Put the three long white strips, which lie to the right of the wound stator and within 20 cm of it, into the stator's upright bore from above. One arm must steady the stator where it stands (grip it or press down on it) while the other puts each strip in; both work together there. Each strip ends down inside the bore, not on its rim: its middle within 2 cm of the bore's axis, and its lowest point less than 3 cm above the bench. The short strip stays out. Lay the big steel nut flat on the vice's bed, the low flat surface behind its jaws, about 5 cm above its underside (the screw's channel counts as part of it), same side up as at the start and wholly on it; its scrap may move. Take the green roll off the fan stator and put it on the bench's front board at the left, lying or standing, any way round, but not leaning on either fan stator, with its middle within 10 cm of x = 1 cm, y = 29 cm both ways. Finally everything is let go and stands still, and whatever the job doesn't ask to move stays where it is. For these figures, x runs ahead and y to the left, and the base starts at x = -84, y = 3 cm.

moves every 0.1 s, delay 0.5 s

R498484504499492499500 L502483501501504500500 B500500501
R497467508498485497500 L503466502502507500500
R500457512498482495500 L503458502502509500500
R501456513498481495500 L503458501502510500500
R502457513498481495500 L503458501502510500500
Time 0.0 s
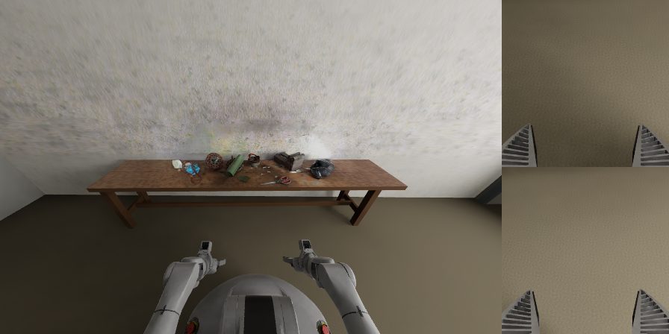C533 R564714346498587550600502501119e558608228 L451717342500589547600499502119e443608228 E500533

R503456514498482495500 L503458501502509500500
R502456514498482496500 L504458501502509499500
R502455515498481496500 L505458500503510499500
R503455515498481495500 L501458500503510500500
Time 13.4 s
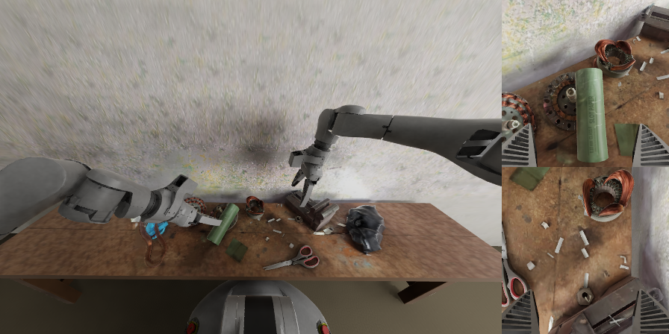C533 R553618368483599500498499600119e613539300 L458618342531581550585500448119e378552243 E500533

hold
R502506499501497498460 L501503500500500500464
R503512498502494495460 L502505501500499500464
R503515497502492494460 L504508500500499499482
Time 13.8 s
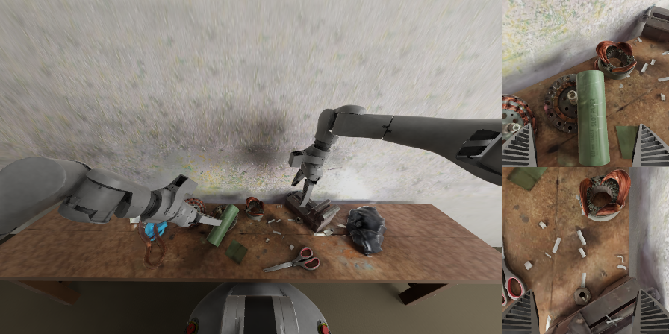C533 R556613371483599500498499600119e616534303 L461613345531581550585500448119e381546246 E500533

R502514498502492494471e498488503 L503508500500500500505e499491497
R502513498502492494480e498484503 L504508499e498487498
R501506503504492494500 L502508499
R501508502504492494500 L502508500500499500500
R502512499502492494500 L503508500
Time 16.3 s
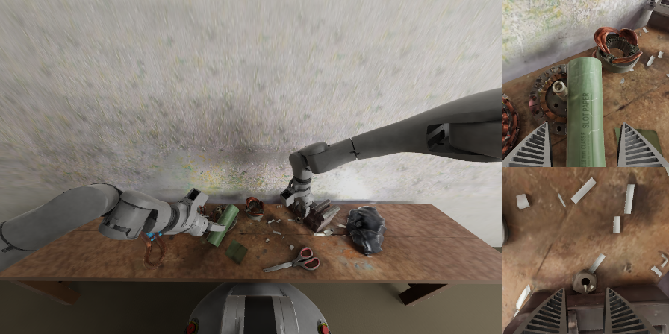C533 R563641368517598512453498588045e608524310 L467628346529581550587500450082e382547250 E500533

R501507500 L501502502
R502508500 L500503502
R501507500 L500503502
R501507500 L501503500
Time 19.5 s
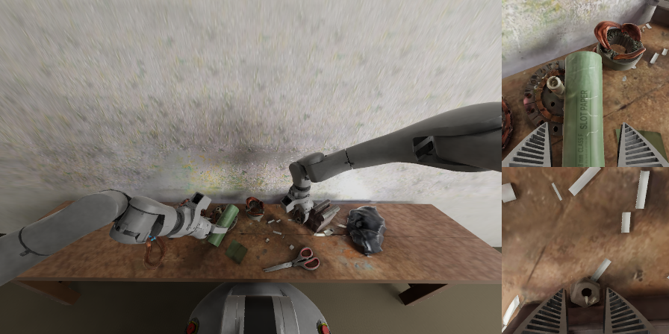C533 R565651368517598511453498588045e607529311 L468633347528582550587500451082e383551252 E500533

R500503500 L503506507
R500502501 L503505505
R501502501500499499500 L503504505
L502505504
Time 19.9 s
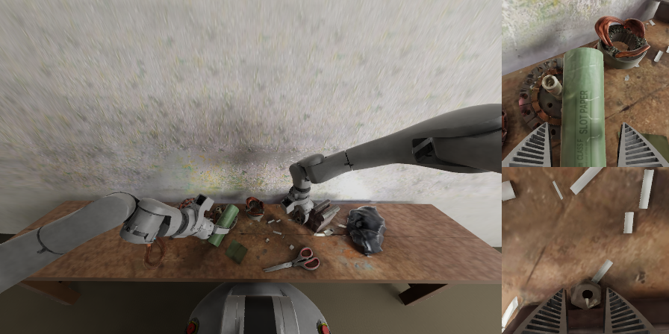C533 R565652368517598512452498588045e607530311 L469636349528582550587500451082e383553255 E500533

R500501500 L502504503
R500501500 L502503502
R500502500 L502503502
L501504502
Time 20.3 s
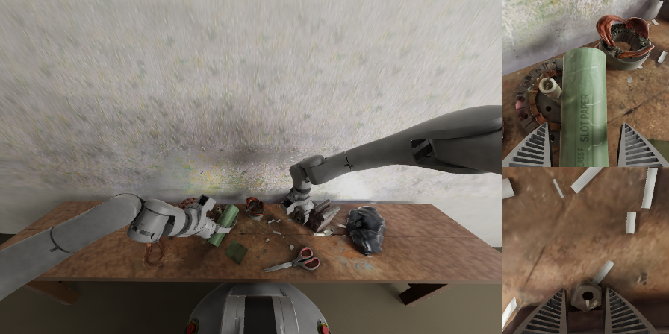C533 R566654368517598512451498587045e607530311 L470639352528582550587500451082e384555257 E500533

L501504501
R500501501 L502504501
L502503501
R500501500500499500500 L501503501
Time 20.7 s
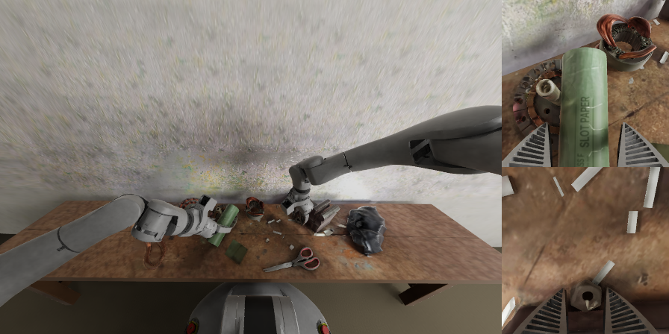C533 R566654368518598512450498587045e607530311 L470641353529581551588499452082e385557258 E500533

L500503500
R500501500 L501503500e500497504
L501503500e500497505
L500501502
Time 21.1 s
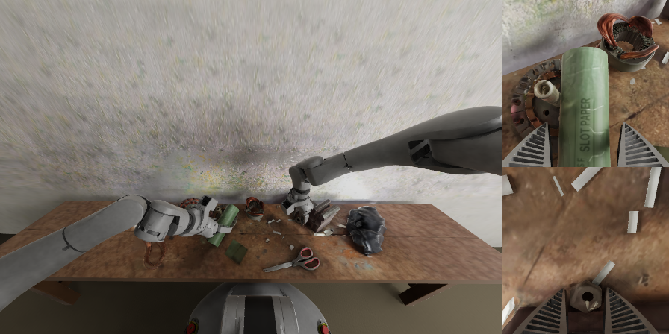C533 R566655368518598512450499587045e606531311 L471642354529581551588499452082e386558258 E500533

R500501500 L501502501
L501503501
R500502500 L501502501
L501502501
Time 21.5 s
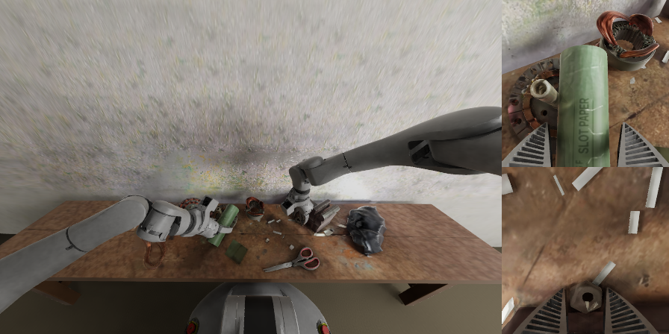C533 R566655368518598512450499586045e606531311 L471643354529581550587499451082e386558259 E500533

L501503501
R501502500 L501503500
R501502500 L501501500
hold
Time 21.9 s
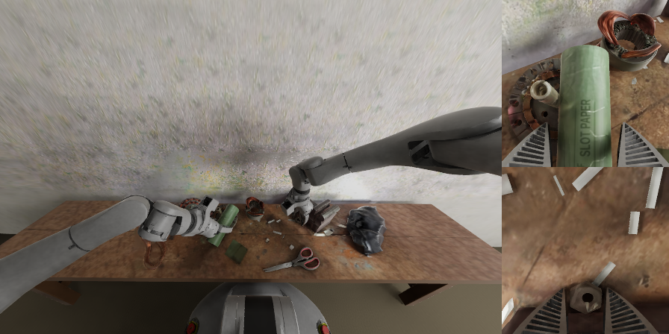C533 R566655368518598512450499586045e606531311 L471644355528581551587500452082e386558260 E500533

hold
L501502498
hold
R501502500
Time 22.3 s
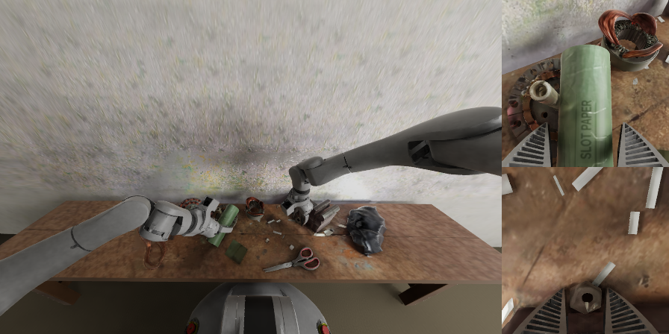C533 R566655368518598512450499586046e606531311 L472644356528581551587500452082e386559260 E500533

R501502500
hold
R501502500500499500495 L500500500500500500495
R501502500500499500495 L500500500500500500495
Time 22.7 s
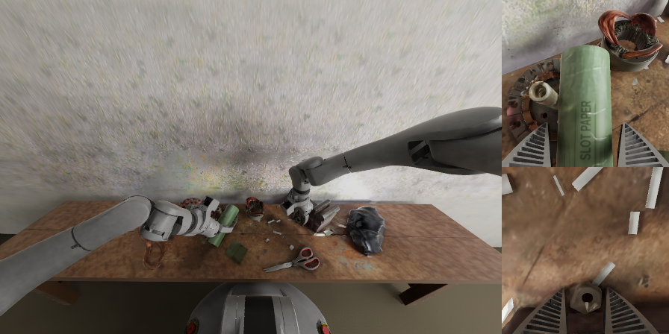C533 R566655368518598512450499586046e606531311 L472644356529581551587500451082e386559260 E500533

R500502500500500500492 L500500500500500500492
R501500501500500500492 L500500500500500500492
R501499501500500500492 L500500500500500500492
R500497501501500501492 L500500500500500500492
R500498501501500501495 L500500500500500500492
R500498501500500500495 L500500500500500500492
R501498502500500500506 L500500500500500500495
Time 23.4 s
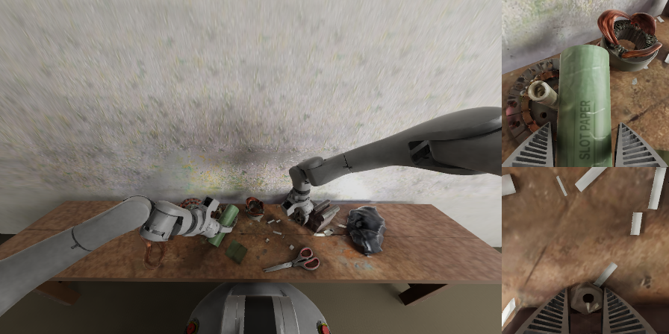C533 R566655368518598512449499586040e607531311 L472644355529581551587500451076e386559260 E500533

R501498502 L500500500500500500495
R495493498 L503495498500500500506
R490489495 L506489496
R485480501 L504483490
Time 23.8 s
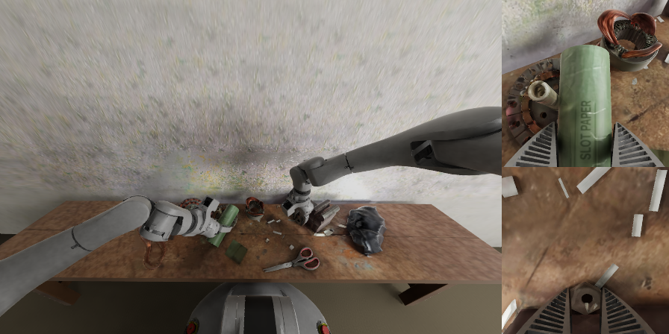C533 R566655367517598512449499586036e607531311 L472644355529581551587500451066e386559260 E500533

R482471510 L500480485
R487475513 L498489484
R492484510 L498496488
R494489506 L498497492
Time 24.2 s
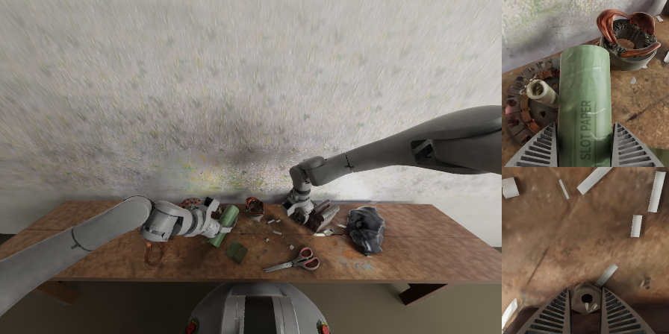C533 R565654367517598512449499586036e607530311 L472644355528582550588500452065e386559260 E500533

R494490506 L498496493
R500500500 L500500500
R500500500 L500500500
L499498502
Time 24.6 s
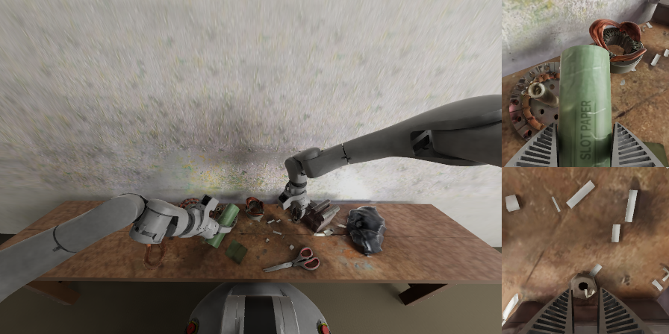C533 R561647369517598512449499586030e605527312 L473637350529581551587500451065e385555258 E500533

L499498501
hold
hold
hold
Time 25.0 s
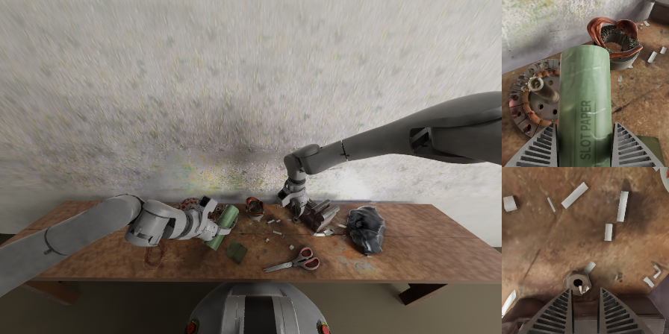C533 R560644370517598512449498586030e604526313 L472637348529582550587499451065e384553256 E500533

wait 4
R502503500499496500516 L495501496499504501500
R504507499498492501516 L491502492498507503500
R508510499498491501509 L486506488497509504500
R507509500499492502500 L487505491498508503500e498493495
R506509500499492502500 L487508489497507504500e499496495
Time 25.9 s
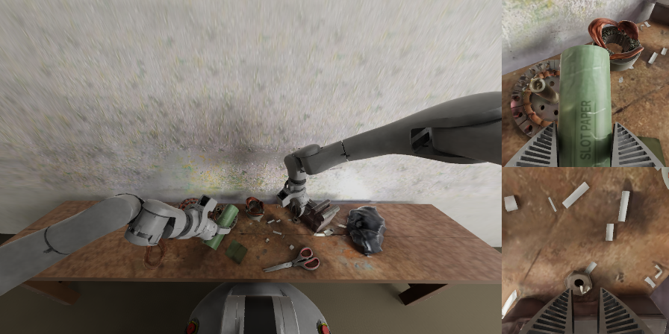C533 R560644370517598512449499586030e604526313 L472636348529582550587499451065e384552256 E500533

R507510499498491502500 L488509487496508504500
R507510499498490501500 L487506490497508503500
R507509498499492501500 L487506491497506503500
R504507498499496501500 L488509488496507503500
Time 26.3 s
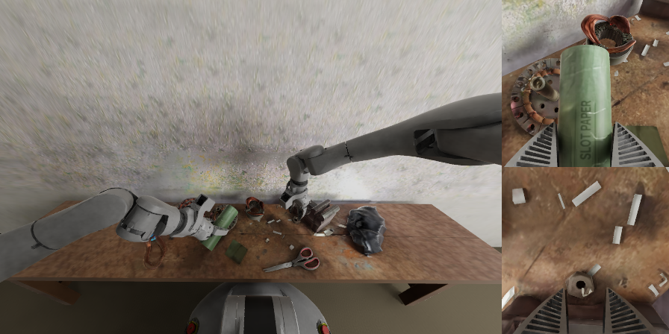C533 R561647370514598511440500580045e606526311 L470636346531583547582501443065e383548255 E500533

R503505499 L486507490497508504500
R501505500 L486508489497508504500
R500505498 L489508491497506503500e500498497
R500505498 L489508491497507503500e500499498
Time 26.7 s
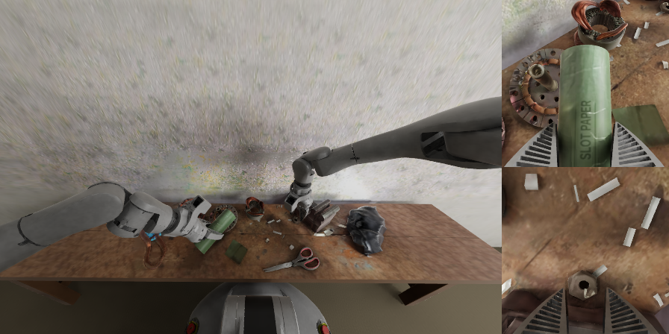C533 R563649370511599511432500573045e609527310 L466637343533585541576502435065e382545254 E500533

R500505499 L489508491497508503500
R500505499 L488508490497508503500
R500505498 L489507492498507503500
R500505498 L490509490497507503500e500501499
